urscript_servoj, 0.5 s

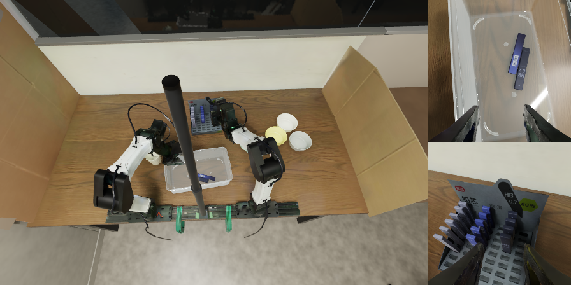R joints 20 101 60 14 -4 2, 480 -72 163, 81 36 -46, 36 -93 -7, 39. L joints -15 81 59 -60 35 73, 224 96 139, -4 -57 -82, -100 0 6, 44. Camera -166 -43 1007, 48 -2 -88, -4 -100 0
servoj([0.3498, 1.7542, 1.0456, 0.2409, -0.0611, 0.0337]) # right
rq_move(148) # right
servoj([-0.2569, 1.4140, 1.0281, -1.0520, 0.6105, 1.2785]) # left
rq_move(133) # left

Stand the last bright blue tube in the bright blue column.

servoj([-0.0258, 1.2990, 0.6090, 0.4720, -0.8101, -0.2443]) # right
servoj([-0.7315, 1.6742, 1.0692, -0.7338, 0.4947, 0.9493]) # left
rq_move(141) # left
